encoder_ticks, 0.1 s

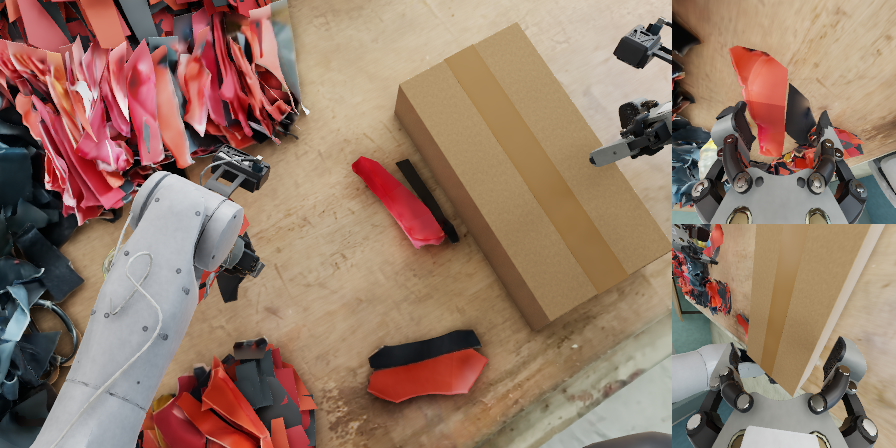R joints -31 -26 33 -60 23 -33 74, 455 -380 160, 18 68 -71, 37 -71 -60, 119. L joints 22 -73 -19 -59 30 -8 -75, 506 122 70, 7 -6 -100, -72 -70 -1, 86. Camera 233 65 1119, 24 -9 -97, -34 -94 0
1700,1755,2421,1361,2306,1669,2889,119,2299,1221,1828,1377,2393,1955,1191,86

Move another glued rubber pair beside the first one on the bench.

1700,1755,2421,1361,2306,1669,2889,121,2316,1176,1830,1342,2404,2094,1171,65
